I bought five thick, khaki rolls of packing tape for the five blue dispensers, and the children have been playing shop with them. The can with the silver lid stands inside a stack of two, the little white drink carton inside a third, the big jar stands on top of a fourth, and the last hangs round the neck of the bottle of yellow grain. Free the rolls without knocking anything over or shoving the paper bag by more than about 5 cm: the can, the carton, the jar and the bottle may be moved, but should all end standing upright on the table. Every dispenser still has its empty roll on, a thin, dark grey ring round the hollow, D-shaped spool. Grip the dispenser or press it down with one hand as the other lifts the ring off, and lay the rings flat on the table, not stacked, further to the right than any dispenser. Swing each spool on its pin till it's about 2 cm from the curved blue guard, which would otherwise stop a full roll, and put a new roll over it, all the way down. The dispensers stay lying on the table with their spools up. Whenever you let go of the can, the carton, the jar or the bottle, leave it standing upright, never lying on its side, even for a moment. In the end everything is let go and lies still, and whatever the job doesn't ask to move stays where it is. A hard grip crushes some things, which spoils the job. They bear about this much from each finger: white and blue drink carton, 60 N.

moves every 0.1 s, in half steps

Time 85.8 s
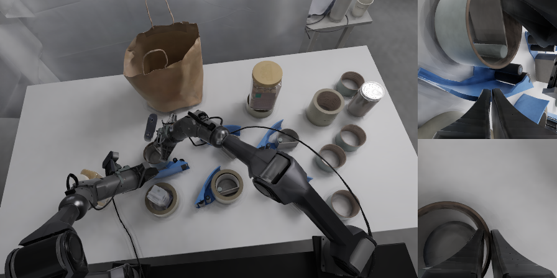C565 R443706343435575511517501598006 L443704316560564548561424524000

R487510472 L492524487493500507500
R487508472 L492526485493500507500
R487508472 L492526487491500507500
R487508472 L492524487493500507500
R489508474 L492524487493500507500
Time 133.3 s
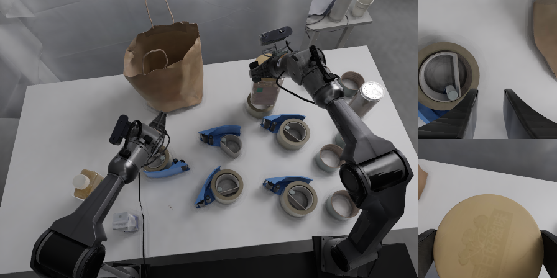C565 R535661380483576563597501524092 L445684334484588546544465583021

R583500510503506488490
R625504515504508482490
R643522520502514484490
R641536519499516488490
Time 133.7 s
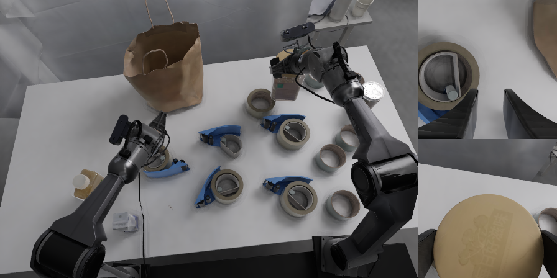C565 R553661383492575565598494518092 L445684334484588546544465583021

R617554516498520502490
R599566514497524512490
R565570510496520516490
R537570509498516516490
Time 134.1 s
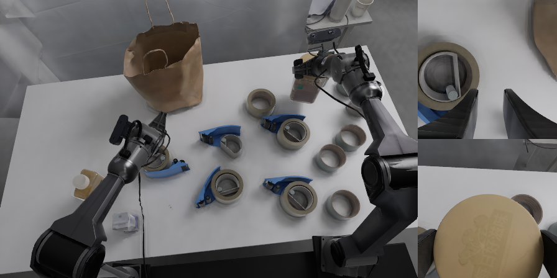C565 R570669385498575566600497507092 L445684334484588546544465583021

R513570506497508512490
R502570502497504508490
R500560500497502506490
R498552500
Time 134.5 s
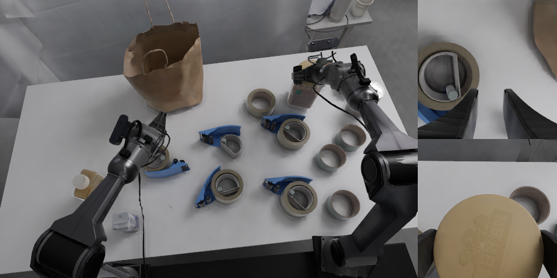C565 R570677385497575566600500505092 L445684334484588546544465583021

R498536500
R500526498
R500520498
R500518498
